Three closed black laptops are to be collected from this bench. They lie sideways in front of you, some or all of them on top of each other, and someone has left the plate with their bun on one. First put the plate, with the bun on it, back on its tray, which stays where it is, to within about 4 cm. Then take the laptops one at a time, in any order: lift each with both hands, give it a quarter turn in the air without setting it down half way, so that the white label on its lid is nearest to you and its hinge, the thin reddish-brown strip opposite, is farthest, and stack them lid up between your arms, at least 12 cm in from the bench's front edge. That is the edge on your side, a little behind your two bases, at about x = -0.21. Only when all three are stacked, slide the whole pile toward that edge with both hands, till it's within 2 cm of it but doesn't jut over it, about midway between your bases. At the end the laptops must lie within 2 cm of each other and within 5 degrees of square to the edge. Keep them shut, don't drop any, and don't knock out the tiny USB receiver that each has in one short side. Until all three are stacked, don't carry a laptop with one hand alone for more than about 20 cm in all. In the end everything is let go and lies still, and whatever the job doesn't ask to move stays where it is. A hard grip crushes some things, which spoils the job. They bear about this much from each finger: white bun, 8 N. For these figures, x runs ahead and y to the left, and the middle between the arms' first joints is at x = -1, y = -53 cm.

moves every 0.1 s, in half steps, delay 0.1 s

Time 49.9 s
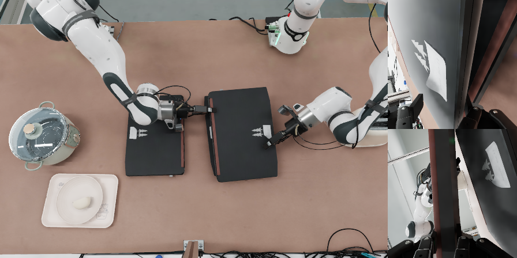C570 R523733351600501498499596529029e400637396 L575747312432561459555579527065e673649399

L494512487
L498508489
L499506490500496503460
L499506490500496506460
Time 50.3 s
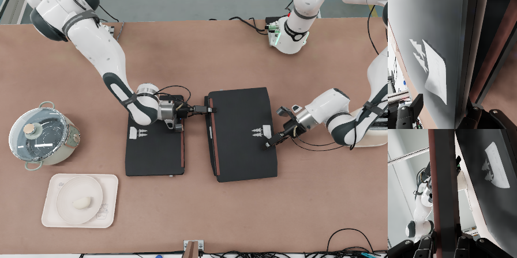C570 R523733351600501498499596529029e400637396 L575747312432561459555579527064e673650398

R501498501497500500490 L502498493497496505460
R503496503494500500490 L500482497495496507460
R504490504486500499490 L501468499490496506460
R504488504479500497490 L501452499486496505460
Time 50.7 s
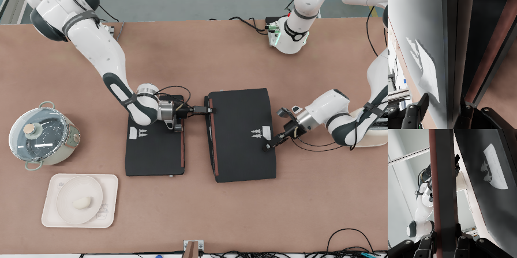C570 R522734351600502497499595530028e400637396 L575748310432560457553580527048e676654400

R504486504469500498490 L503436500480496504460
R504484504465500496490 L503424503474498504490
R503484503468500497490 L502422506477500504460
R500484500468500497490 L500420506477502504460
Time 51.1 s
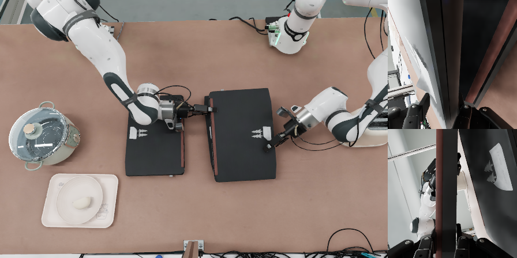C570 R523733352600501498500598522029e400637397 L576746310433556451552582524045e682659404

R497484497466502498490 L498420507477504501460
R496484496466502498490 L495422507479504500460
R493484495469502498490 L495424507480504499460
R493484495469502498490 L494426508480502499490
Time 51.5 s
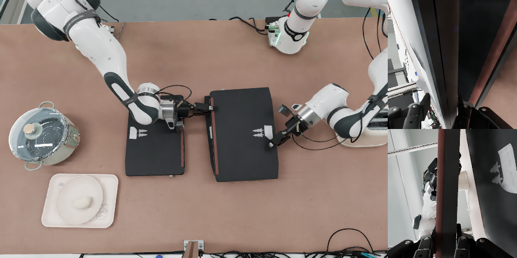C570 R524733352600500498500599516029e400637397 L577742309433553448552583519044e687663408

R493484495466502498490 L494428511480502499490
R495484497466502498490 L495430512480502499490
R495486497470502500490 L493438514483504499490
R496486498470502500490 L493444514483504499490
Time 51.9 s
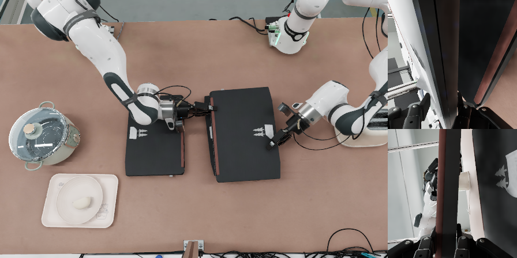C570 R524732352600499498501600509029e400637397 L577738309434551445553584514044e689665411

R495486497470502500490 L493448514485504498490
R493486495473502500490 L492450512486504499490
R493484495475502498490 L492454512487504498490
R495484497476502500490 L492456512489504499490
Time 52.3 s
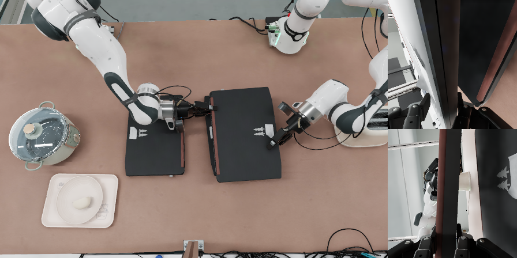C570 R524732352600499498501600505029e400637397 L577737309434550444553584511044e691666412

R495486497479502500490 L492460515490504498490
R493488495482502500490 L492468515494504500490
R493490495484504500490 L491480514
R492494494489504502490 L489490512
